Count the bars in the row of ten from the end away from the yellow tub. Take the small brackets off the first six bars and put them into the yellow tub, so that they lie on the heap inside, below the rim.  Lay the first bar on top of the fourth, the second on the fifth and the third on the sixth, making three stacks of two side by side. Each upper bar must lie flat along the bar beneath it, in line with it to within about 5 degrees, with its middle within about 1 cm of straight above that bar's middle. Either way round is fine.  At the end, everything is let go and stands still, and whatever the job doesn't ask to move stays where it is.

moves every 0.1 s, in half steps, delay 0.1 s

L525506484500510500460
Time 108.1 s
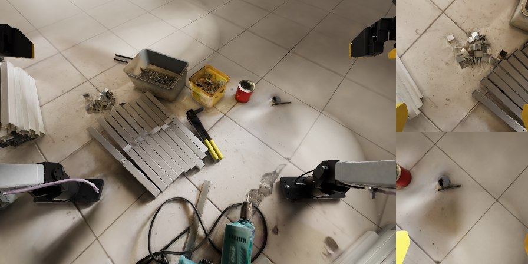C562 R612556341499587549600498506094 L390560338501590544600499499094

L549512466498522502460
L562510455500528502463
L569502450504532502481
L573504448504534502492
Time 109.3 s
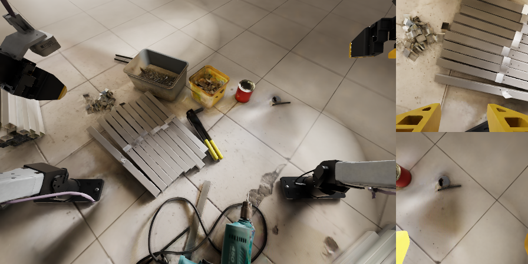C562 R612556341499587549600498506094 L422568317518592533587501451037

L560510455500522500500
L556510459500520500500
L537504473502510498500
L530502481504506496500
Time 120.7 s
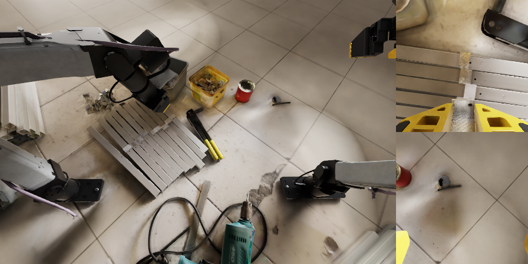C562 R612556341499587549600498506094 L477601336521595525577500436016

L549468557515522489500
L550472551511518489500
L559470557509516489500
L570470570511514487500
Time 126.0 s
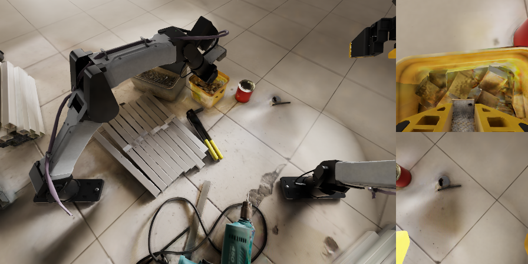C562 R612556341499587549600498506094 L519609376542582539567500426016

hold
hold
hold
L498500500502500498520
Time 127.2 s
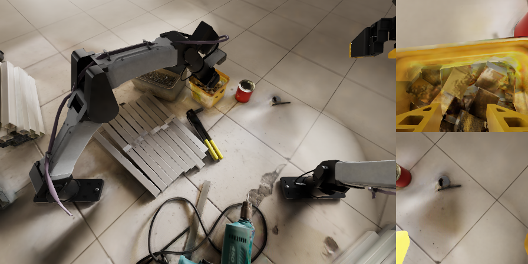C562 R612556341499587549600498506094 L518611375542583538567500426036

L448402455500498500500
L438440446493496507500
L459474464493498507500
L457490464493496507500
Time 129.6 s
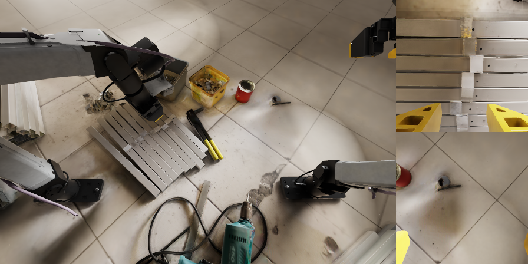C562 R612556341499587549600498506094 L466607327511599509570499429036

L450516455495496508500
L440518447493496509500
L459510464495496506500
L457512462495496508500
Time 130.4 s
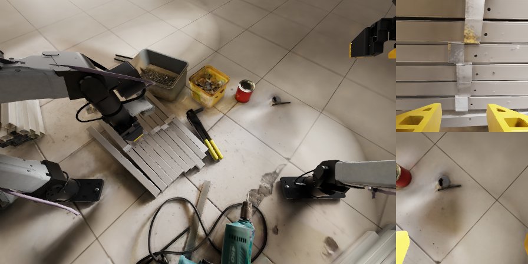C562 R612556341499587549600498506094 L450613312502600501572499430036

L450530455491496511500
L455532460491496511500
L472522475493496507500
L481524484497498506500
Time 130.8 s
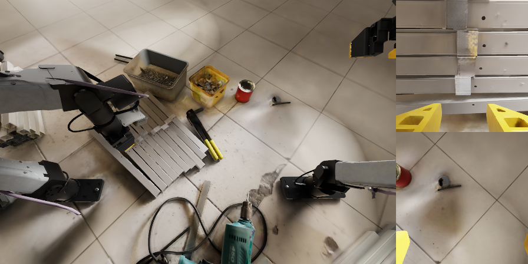C562 R612556341499587549600498506094 L442618305496600495572500431036

L487528489
L491532491
L496530498
L500518502
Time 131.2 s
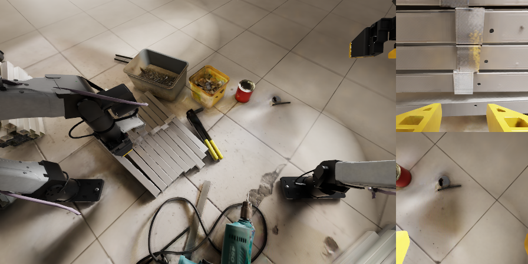C562 R612556341499587549600498506094 L441623303494600494572500431036

L500518502
L502520502502498500500
L500520500
L498520500
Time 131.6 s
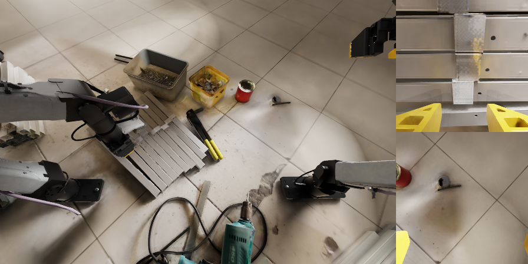C562 R612556341499587549600498506094 L441625304496600496572500431036

L500520502
L500518502
L500518502500498502500
L502516504
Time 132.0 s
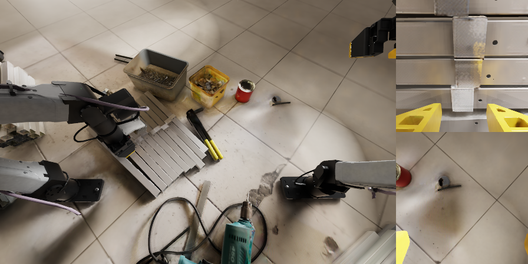C562 R612556341499587549600498506094 L441626304497600496572500431036

L502514502
L500512500
L498510500
L498510500
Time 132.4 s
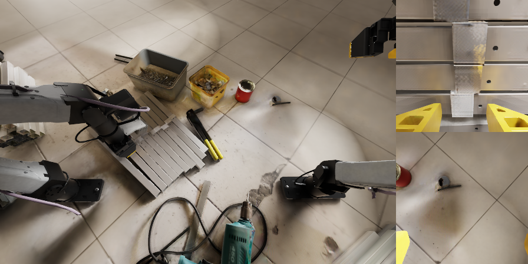C562 R612556341499587549600498506094 L442627304497600497572500431036

L498510500
L498508500
hold
hold
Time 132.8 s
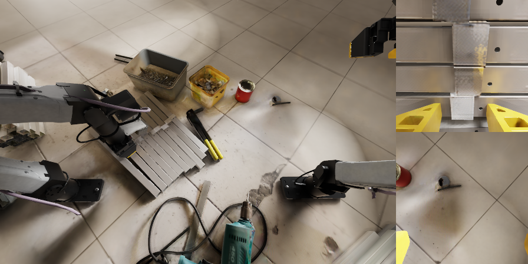C562 R612556341499587549600498506094 L442628304497600496573500431036

hold
L500502500500500500495
L500502500500500500495
L498504500500500500491
L498502498500500500491
L498502498500500500491
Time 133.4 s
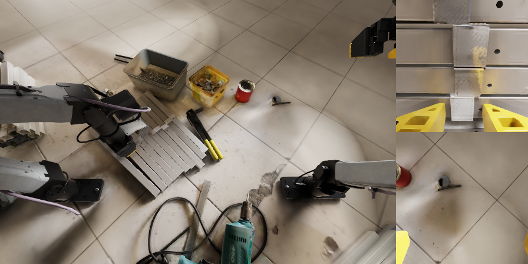C562 R612556341499587549600498506094 L442628305497600497573500431027

L496504498500500500491
L496504498498500502491
L496504498498500502491
L496502498498500502492
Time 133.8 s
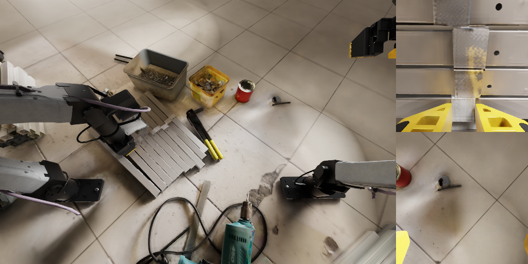C562 R612556341499587549600498506094 L442628305497600497573500432017

L496502498498500502495
L496504498498500502495
L493492493500500500506
L489482491
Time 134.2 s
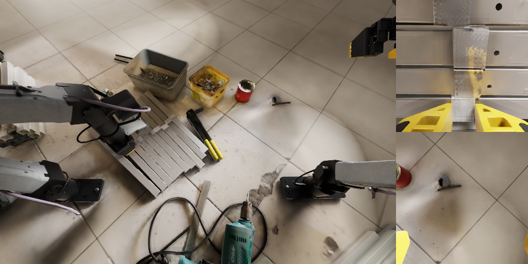C562 R612556341499587549600498506094 L442628305497600497573500432017

L491466493507500493500
L498448500516500483500
L532420529526504474500
L558404553531506471500
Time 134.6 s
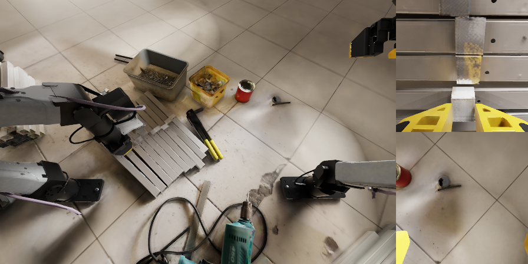C562 R612556341499587549600498506094 L442624304501600501573499432017

L572410567528506474500
L578418573528506476500
L572434569524506480500
L554450553517506487500
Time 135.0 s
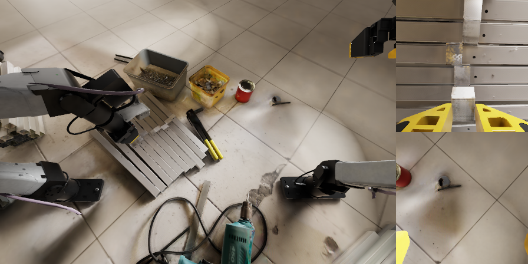C562 R612556341499587549600498506094 L451613312513598512572499431017

L553452555515506489500
L561452562515506487500
L572450571517506487500
L557456559515506489500
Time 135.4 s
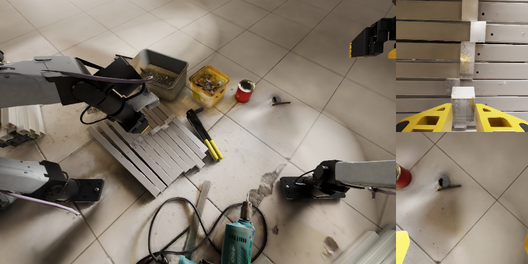C562 R612556341499587549600498506094 L460610320518597517571499430017

L555454559515504489500
L559452563515504489500
L570448574515504487500
L555454561515504487500
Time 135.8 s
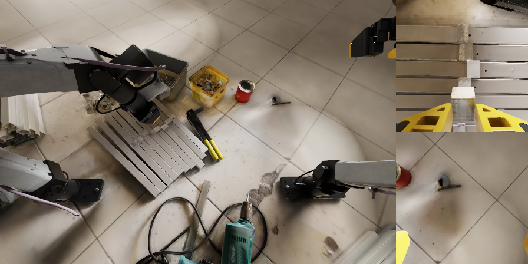C562 R612556341499587549600498506094 L470606329522595520570499429017

L555454561515506487500
L557452563513506489500
L568448572515506487500
L555454559513504489500
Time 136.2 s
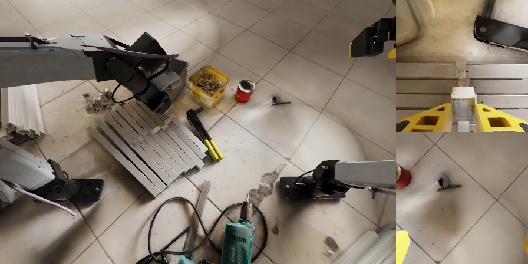C562 R612556341499587549600498506094 L479603337527593524568499427017

L553458561513504489500
L558456567515504487500
L566456576515504485500
L549460563513504487500
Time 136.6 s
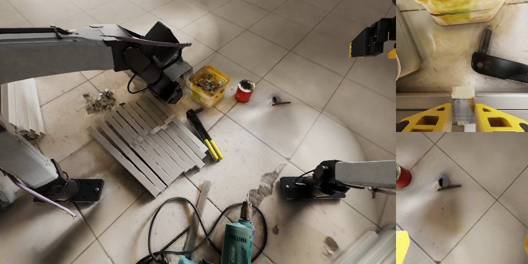C562 R612556341499587549600498506094 L487601344530591527568500426017

L548464565511502489500
L552466571511502491500
L559470580509502493500
L541476562507500495500
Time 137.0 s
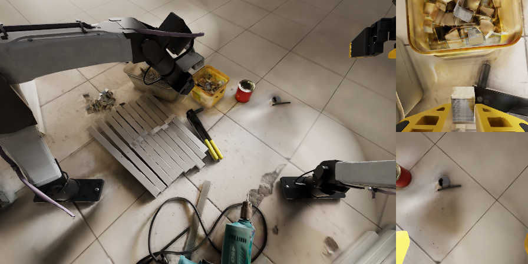C562 R612556341499587549600498506094 L498600354534589531567500426017

L541480564507500493500
L544480570509500493500
L551482579509500491500
L539488564507500493500
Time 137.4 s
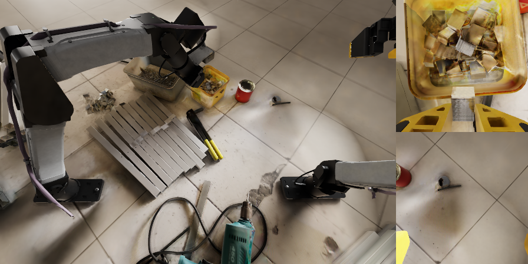C562 R612556341499587549600498506094 L505601362535588532568500426017

L528498551507500495500
L520500542505500494500
L517502538504500496500
L511504533
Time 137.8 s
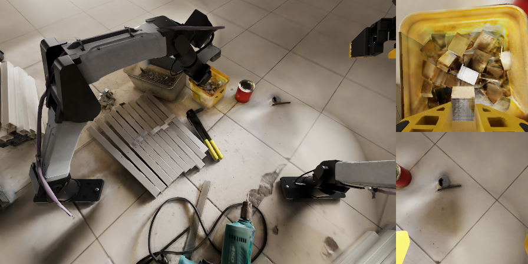C562 R612556341499587549600498506094 L512605368536587533568500427017

L507500531
L506494529504500496500
L506488529507500495500
L504488526507500495500
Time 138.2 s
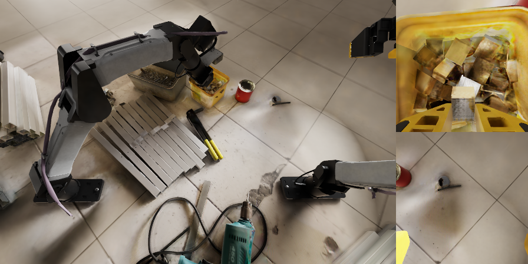C562 R612556341499587549600498506094 L513609370535588533568500427017

L506488529507500495500
L506490529504500496500
L504488528
L498486522
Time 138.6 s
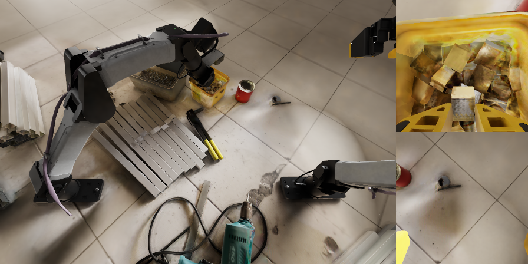C562 R612556341499587549600498506094 L515611371536587533568500427017

L494480520504500496500
L494476520504500496500
L494476520504500496500
L494476520506500497500
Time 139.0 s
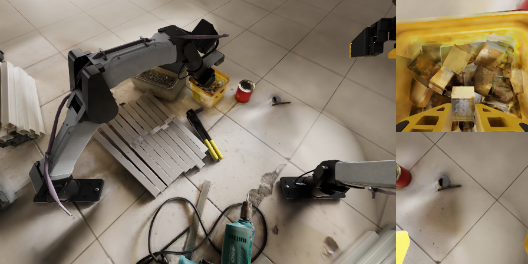C562 R612556341499587549600498506094 L515611372536587533568500427017

L495482516
L497490510
L502488504
L504490502
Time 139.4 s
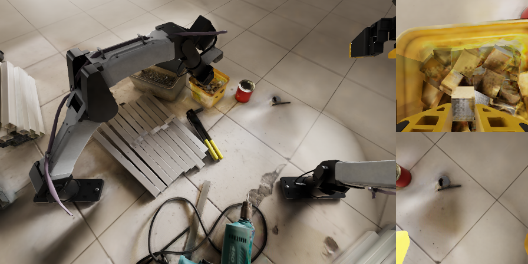C562 R612556341499587549600498506094 L514610374536587535569501427017

L502492500
L502494500
L500494500
L500496498
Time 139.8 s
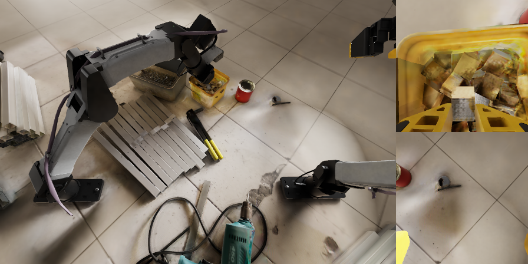C562 R612556341499587549600498506094 L515609374537586535568501427017

L500496498
L500496498
L500496498
L500496498
hold
L500496498
L500496498
L500496498
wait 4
L498496500500500500520
L498496500500500500520
L498496500500500500511
hold
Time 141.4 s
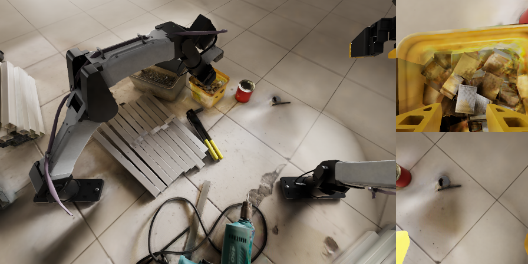C562 R612556341499587549600498506094 L515609374537586535568501427036

hold
hold
L489452489503504494500
L480408478507506491500
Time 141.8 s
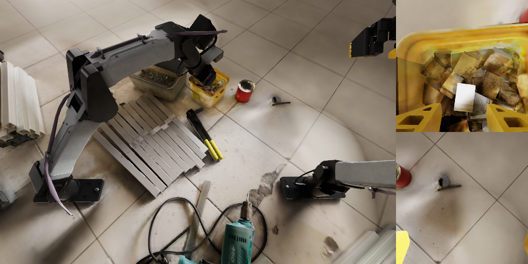C562 R612556341499587549600498506094 L514609374536586535568501427036

L462414458500504496500
L448440447494502503500
L439490436485500515500
L458524454485500515500
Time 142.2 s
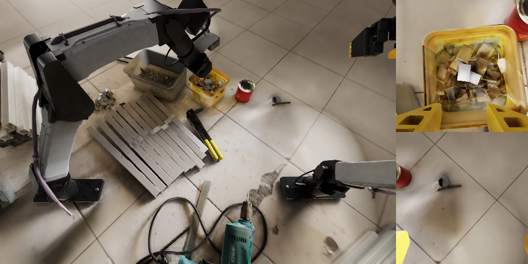C562 R612556341499587549600498506094 L506593366537586535567501426036

L460532454485498515500
L452528448485498515500
L439516438485496515500
L452504452489496509500
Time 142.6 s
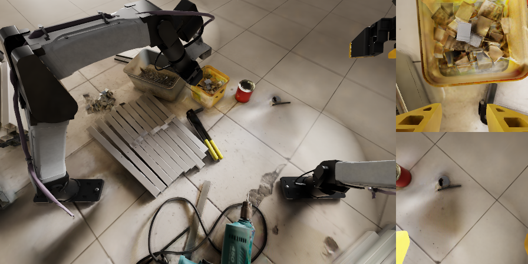C562 R612556341499587549600498506094 L499598360530591528568501426036

L454506450489494509500
L449520443487494511500
L440530434485494515500
L454524448487496513500
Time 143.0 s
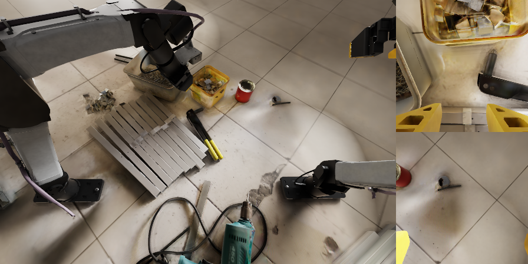C562 R612556341499587549600498506094 L491597352525594524569500427036

L455524446489498511500
L451528443489498513500
L442534435487496515500
L456528448489496511500
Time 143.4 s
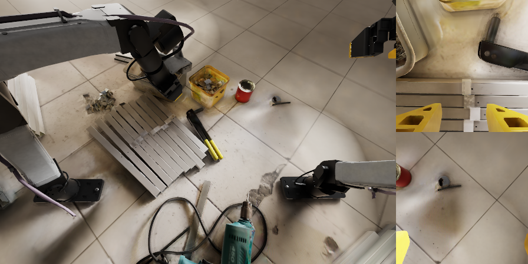C562 R612556341499587549600498506094 L482599343519597518569500428036

L454532448489496511500
L449538445489498513500
L441542439487498515500
L454534450489498511500
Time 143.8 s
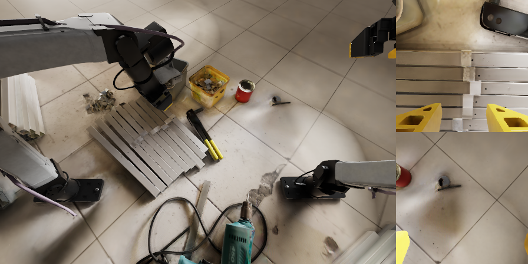C562 R612556341499587549600498506094 L474602335514598513570499429036

L454534450489498511500
L449538443489498511500
L439544436487498513500
L458534454491498511500
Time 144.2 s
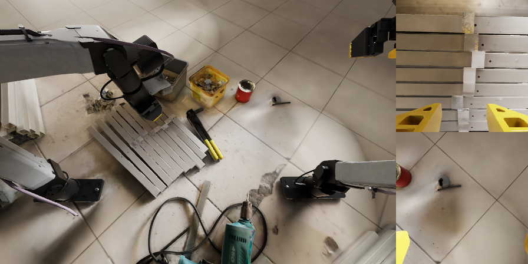C562 R612556341499587549600498506094 L464606325508599507570500429036

L460534456491498511500
L452538448489496513500
L452538450489496513500
L452538450487496513500
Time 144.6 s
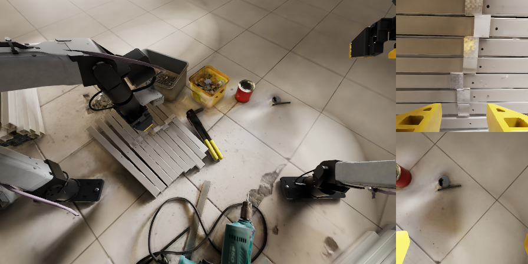C562 R612556341499587549600498506094 L458609319505600504571500429036

L448542447487498515500
L447550445484498517500
L450552449485498515500
L465542463489498513500
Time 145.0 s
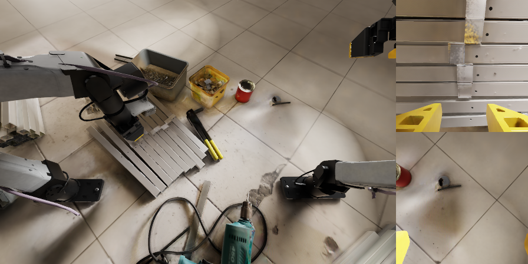C562 R612556341499587549600498506094 L450614312499600499571500430036

L476542474493498509500
L486544481495498506500
L487538483495498506500
L489536485495498506500
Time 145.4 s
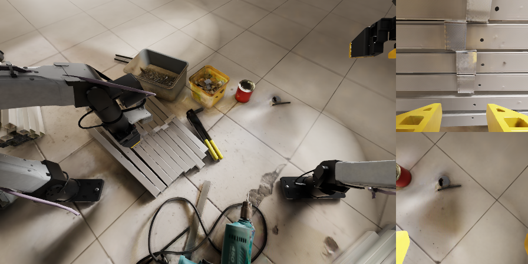C562 R612556341499587549600498506094 L446620309496600496572500430036

L495536490
L495532490
L493534489496498504500
L493536489496498504500
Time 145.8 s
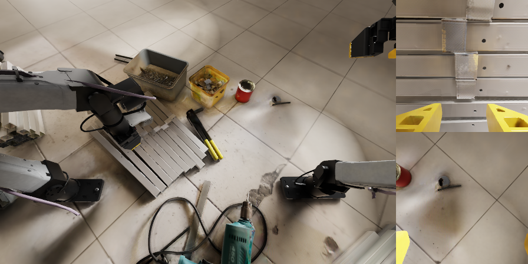C562 R612556341499587549600498506094 L447622309497600498572500430036

L491534487495498506500
L493534489493498505500
L495536490495500506500
L493534489493500507500
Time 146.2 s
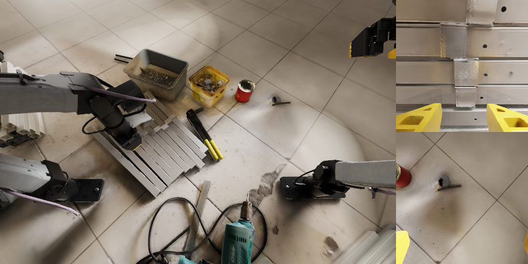C562 R612556341499587549600498506094 L447624309499600499572500430036

L493532487493500507500
L495532492493500505500
L495532490493498505500
L491530487493500507500
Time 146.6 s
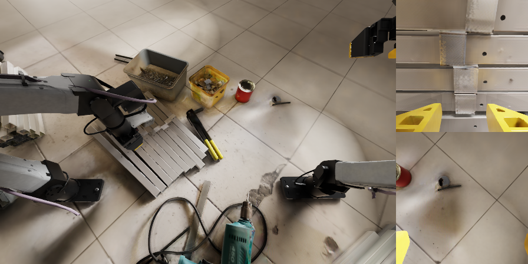C562 R612556341499587549600498506094 L448625310500600500572500430036

L489528487491498509500
L491528487491498509500
L491528487491500509500
L491526487493500507500
L493520489493500505500
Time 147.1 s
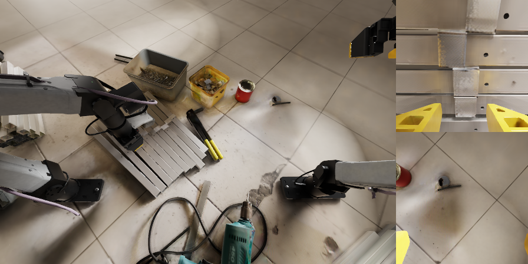C562 R612556341499587549600498506094 L447626310499600499572500430036

L495512492
L498508496
L500504496
L500504496
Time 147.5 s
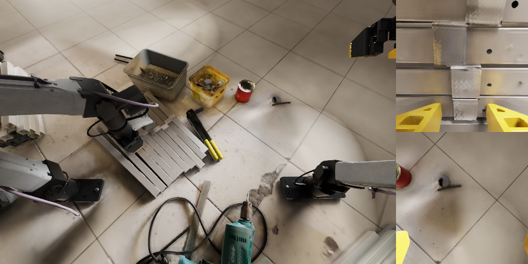C562 R612556341499587549600498506094 L447628309497600497572500431036

L500504496
L500504496
L500504496
L500502498500500502495
L500502498500500500495
L498504498500500500491
L496504500500500502491
L496502500500500502491
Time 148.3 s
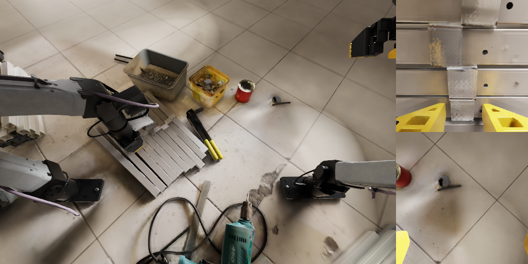C562 R612556341499587549600498506094 L447628309497600497572500430027

L496502500498500502491
L494502499498500502491
L496502500498500502492
L494502497498500502492
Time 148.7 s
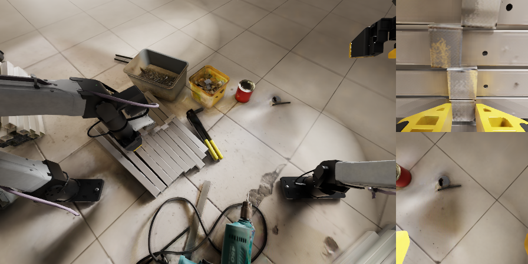C562 R612556341499587549600498506094 L447628309498600497572500430018

L494502499498500502495
L494502499498500502495
L493500487498500502506
L490498475
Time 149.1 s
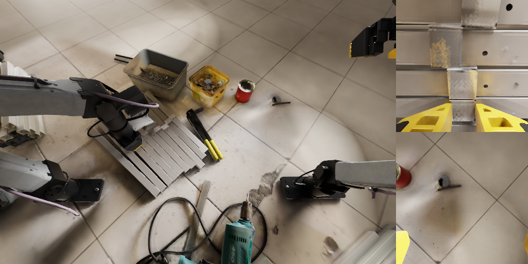C562 R612556341499587549600498506094 L447628309498600497572500430018

L479498464
L469498459
L464498459
L462496458
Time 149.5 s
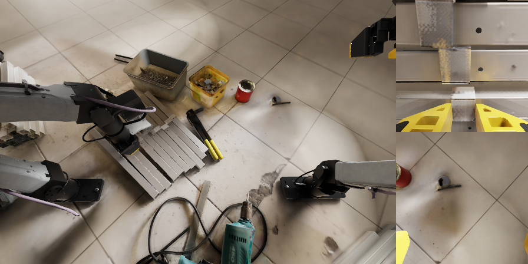C562 R612556341499587549600498506094 L445628305498600498572500430018

L471486469502498498500
L482476480504498496500
L496458496511498487500
L506442505518500478500
